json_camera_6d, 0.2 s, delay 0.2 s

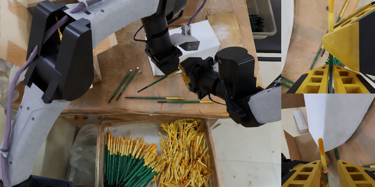R 127 -70 612, -51 -38 77, 31 75 58, 22. L 80 -61 602, 30 69 66, 38 55 -75, 5. Camera 651, -7 -41 -91
{"right": {"position": [0.127, -0.070, 0.612], "rotation": [0.799, -0.540, 0.264, 0.314, 0.749, 0.583], "gripper": 0.022}, "left": {"position": [0.080, -0.061, 0.602], "rotation": [0.872, -0.479, 0.098, 0.383, 0.545, -0.746], "gripper": 0.005}}

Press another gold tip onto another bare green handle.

{"right": {"position": [0.189, -0.060, 0.606], "rotation": [0.730, -0.644, 0.230, 0.448, 0.705, 0.550], "gripper": 0.023}, "left": {"position": [0.073, -0.057, 0.608], "rotation": [0.878, -0.461, 0.126, 0.400, 0.564, -0.722], "gripper": 0.000}}
